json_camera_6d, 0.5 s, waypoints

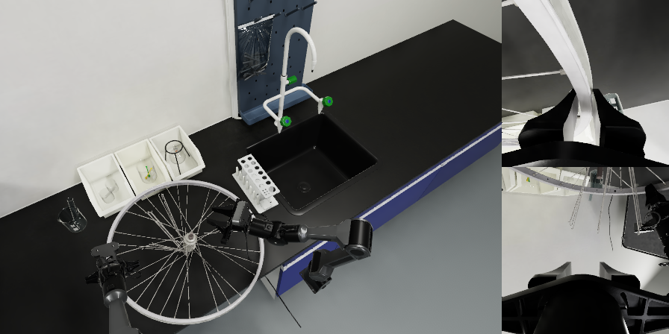R -125 160 1093, -96 -25 14, -28 75 -59, 41. L -476 349 1126, -40 12 91, -88 23 -42, 14. Camera 1235, 0 -62 -79
{"right": {"position": [-0.125, 0.160, 1.093], "rotation": [-0.041, 0.607, 0.794, -0.285, 0.754, -0.592], "gripper": 0.041}, "left": {"position": [-0.476, 0.349, 1.126], "rotation": [0.258, 0.966, -0.015, -0.880, 0.229, -0.416], "gripper": 0.014}}

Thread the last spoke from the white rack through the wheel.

{"right": {"position": [-0.128, 0.168, 1.106], "rotation": [0.001, 0.615, 0.789, -0.285, 0.756, -0.589], "gripper": 0.042}, "left": {"position": [-0.476, 0.349, 1.126], "rotation": [0.258, 0.966, -0.015, -0.880, 0.229, -0.415], "gripper": 0.009}}
